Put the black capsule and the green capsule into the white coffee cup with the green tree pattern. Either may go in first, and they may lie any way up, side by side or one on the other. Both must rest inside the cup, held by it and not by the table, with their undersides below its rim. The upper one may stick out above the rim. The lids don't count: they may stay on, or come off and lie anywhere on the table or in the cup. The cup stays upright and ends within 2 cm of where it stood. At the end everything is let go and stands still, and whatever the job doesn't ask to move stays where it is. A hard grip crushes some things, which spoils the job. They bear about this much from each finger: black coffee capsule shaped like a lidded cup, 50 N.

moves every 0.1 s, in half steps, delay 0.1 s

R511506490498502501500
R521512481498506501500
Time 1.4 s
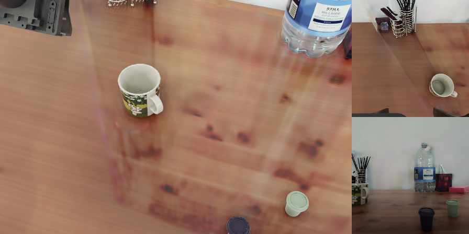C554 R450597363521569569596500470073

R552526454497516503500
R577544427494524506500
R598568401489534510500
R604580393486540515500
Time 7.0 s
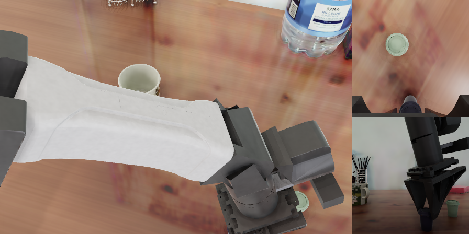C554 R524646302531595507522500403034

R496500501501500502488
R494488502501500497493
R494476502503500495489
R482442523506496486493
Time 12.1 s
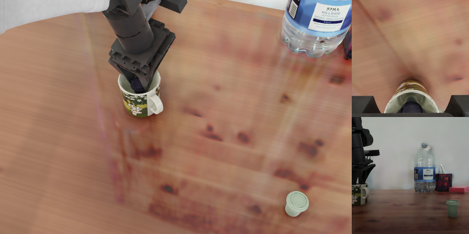C554 R481641371517595528585500447033

R501502504
R501498504
R501498504
R501498504
R501498504
R501498504
hold
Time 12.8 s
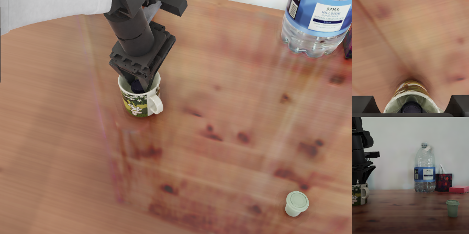C554 R481641371517595528585500447033

hold
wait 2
R500498500500500500514
R500498500500500500510
R500482500503500497508
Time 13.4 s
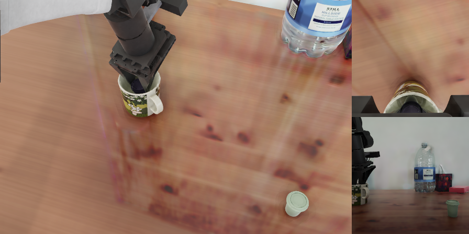C554 R482641372517594528585500447047

R500466500507500496495
R500430500516500491500
R502394499523500486500
R515380487526502483500
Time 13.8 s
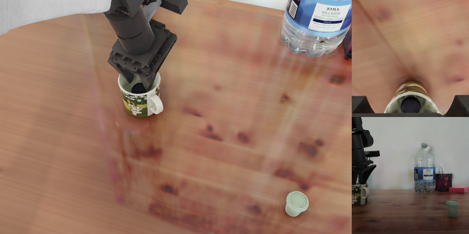C554 R482637372519593531585500447041

R526386470524506484500
R560424432511518490500
R591458397503530495500
R611486369494544502507
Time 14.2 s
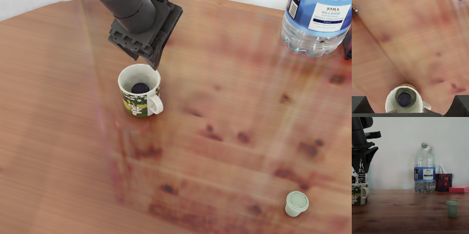C554 R491623367530587539579500439041

R611496357492548507507
R603502357490552509509
R600506362491556511500
R602520368490556514508
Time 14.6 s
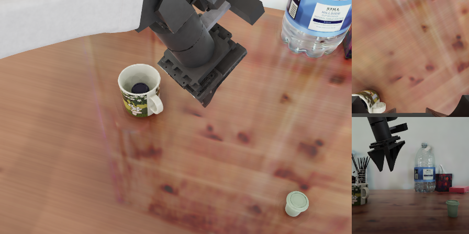C554 R513621345539587529558501419052

R602538366488556516505
R595550364489552518505
R589550366491546518500
R577546387492530515500
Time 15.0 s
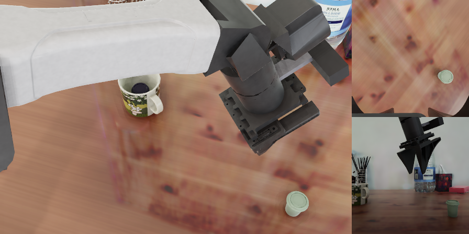C554 R534626325542590515531501405056

R564540406494516513500
R537534438495504510500
R514528460495496510500
R494520481495492512500
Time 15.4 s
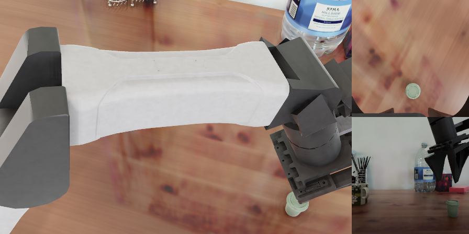C554 R546631312543590509520500402056

R487514492497490509500
R482512495497492509500
R478514497497492511500
R479514499497492511500
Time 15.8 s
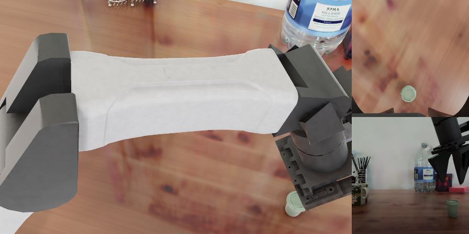C554 R547631311543590509521500402056

R479514499497492511500
R481512500499494509500
R487510500500496506500
R492508501
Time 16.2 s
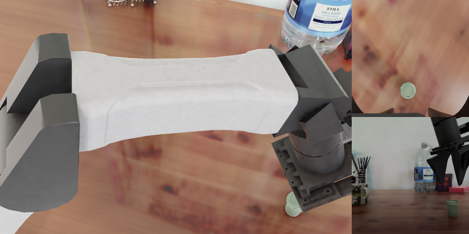C554 R545632311540591508523499403056

R494508502
R496508501
R496506501
R497506499
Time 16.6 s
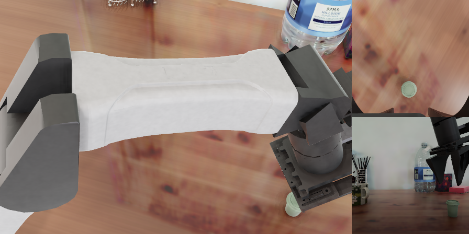C554 R544632311539592509524500403056

R497506499
R497506499
R497506499
R497504499
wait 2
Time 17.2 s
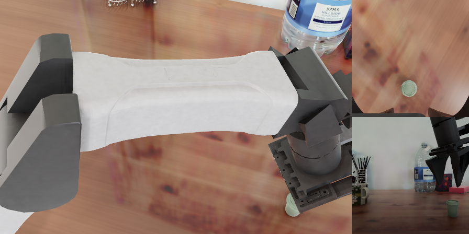C554 R544633311538592509524500403056

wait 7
R512506505
R520514510
R530538514499500503500
R540554514499500504500
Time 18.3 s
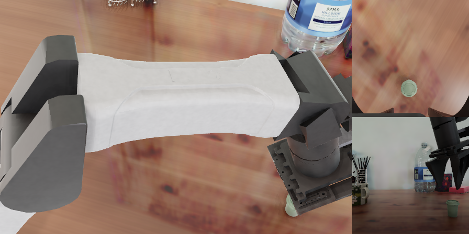C554 R544636311536593508524500403056

R536550514499500503500
R526542510499500503500
R520520508
R522504510501500496500
